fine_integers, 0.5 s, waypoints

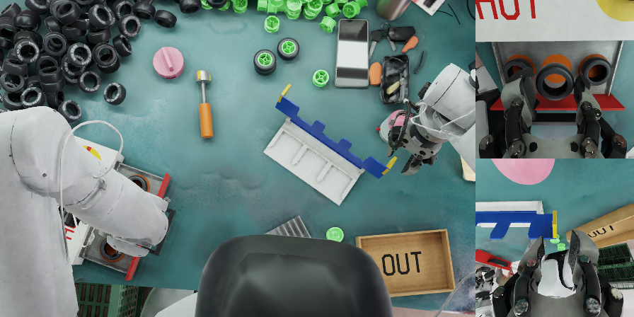R 392 -278 127, -24 15 -96, -52 -85 0, 34. L 239 283 79, 8 33 -94, 96 -26 -1, 51. Camera 167 31 1299, 17 1 -99, 7 -100 0
39250,-27845,12708,-29193,8270,4153,3425,23946,28281,7886,-23044,-17562,-4004,5093

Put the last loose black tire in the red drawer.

39237,-27847,12701,-29204,8281,4133,3410,24141,28121,6373,-23104,-17542,-4023,1098
